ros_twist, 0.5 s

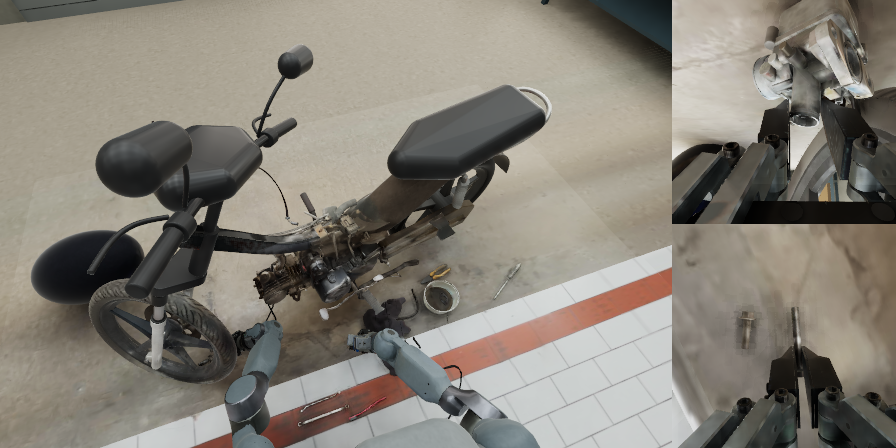R 453 -103 34, 37 23 -90, 91 -29 30, 6. L 553 423 84, 22 71 -67, -95 30 0, 20. Camera 112 74 1493, 53 -14 -83, -26 -96 0

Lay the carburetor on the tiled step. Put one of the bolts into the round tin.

right_twist: {linear: {x: -0.055, y: -0.026, z: 0.092}, angular: {x: -0.01, y: 0.01, z: -0.05}}
right_gripper: {position: 0.000}
left_twist: {linear: {x: 0.022, y: -0.066, z: 0.019}, angular: {x: -0.01, y: 0.00, z: -0.26}}
left_gripper: {position: 0.000}
